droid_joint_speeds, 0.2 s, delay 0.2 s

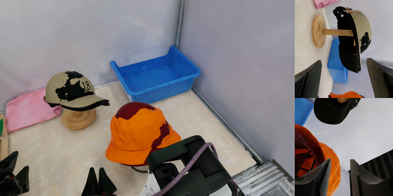R joints 87 115 47 47 83 -115, 191 26 161, 100 5 -5, 0 71 70, 30. L joints -7 61 7 45 -2 -91, 324 239 163, 99 -8 -15, 15 -1 99, 69. Camera -114 -7 736, 65 -30 -70, -42 -91 -1

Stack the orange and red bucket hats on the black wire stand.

[0.00, 0.00, 0.01, -0.02, 0.01, 0.01, 0.66, 0.00, 0.00, 0.00, 0.00, 0.00, 0.00, 0.23]
